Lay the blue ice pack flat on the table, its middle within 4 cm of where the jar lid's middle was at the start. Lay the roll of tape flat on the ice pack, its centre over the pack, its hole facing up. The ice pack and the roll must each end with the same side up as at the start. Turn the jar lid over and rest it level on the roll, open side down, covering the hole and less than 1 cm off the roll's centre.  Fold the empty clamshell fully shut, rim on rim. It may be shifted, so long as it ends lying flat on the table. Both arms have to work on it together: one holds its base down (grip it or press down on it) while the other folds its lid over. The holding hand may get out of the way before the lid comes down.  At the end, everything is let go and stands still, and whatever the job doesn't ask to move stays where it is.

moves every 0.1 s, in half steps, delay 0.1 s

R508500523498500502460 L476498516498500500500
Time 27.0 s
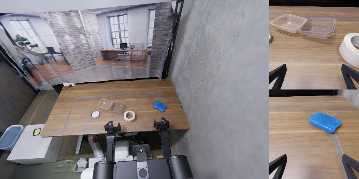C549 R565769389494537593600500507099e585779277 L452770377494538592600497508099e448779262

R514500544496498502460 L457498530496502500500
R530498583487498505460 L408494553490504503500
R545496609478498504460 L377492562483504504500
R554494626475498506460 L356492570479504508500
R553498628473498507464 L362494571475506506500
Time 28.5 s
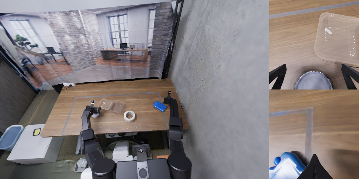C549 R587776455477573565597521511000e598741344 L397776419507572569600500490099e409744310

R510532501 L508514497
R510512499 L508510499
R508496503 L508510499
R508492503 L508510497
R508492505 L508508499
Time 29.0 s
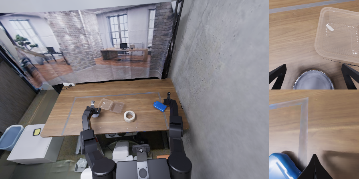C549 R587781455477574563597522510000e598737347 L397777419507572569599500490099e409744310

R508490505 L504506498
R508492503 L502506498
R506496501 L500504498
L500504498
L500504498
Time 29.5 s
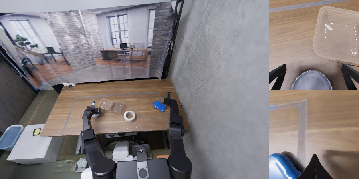C549 R588780455478574563597521510000e598737347 L398777419507572569599500489099e409744310

L500504498
L500504498
L500504498
L500504498
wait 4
R495520493
R491538489
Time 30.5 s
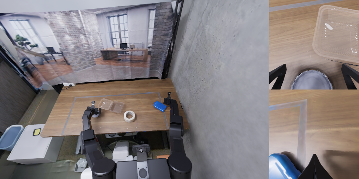C549 R588780455478574563597521510000e598737347 L398778419507572569599500489099e409744310

R482538474
R476532459
R474514455
R468498457
R461500450504498504500
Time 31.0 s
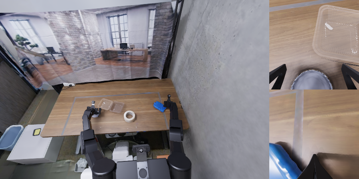C549 R588785447480576562598518508000e598747339 L398778419507572569599500489099e409744310

R457502445
R452504441
R448504440
R442506442
R438508441
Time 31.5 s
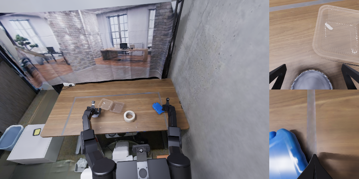C549 R582784436480575563598518509000e596759328 L398778419507572569599500489099e409744310

R437508449
R440510454
R461508472
R477508486
R488504497
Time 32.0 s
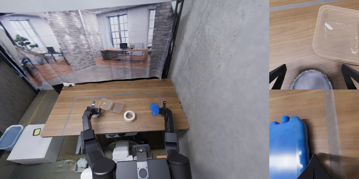C549 R573785427479575563598520509000e591766320 L398778419507572569599500489099e409744310

R490502497
R490502497
R490502497
R490502497
R492504497
R496504498
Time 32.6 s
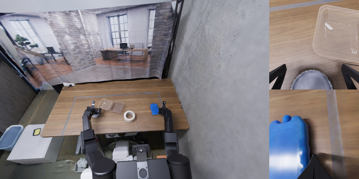C549 R571785427478574563597520510000e591766320 L398778419507572568599500489099e409744310

R498504498
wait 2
R506476505
R513448509
R483416545515498493500
R456392580529496487500
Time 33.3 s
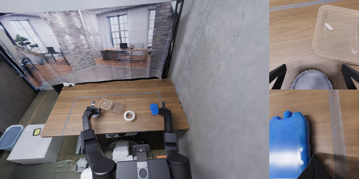C549 R571783426479576561598520509000e590765321 L398778419507572568599500489099e409744310

R415420586528490479500
R392470576523486474500
R417528544508488483540
R457554524499494490540
R497534514499500494540
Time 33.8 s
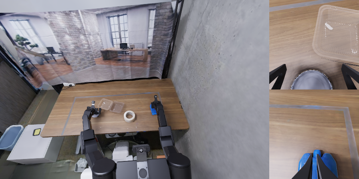C549 R552774442485565574598501519028e582760332 L398778419507572568599500489099e409744310

R505512507498500498540
R509492507500500498540
R509488509502500498540
R507488509502500500529
R509488509502500500515
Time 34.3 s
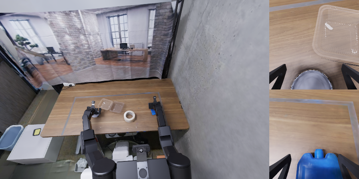C549 R553777442485566573598501519089e581760333 L398778419507572568599500489099e409744310

R505488507502500498505
R506492505
R506498503
R506498503
R506500503
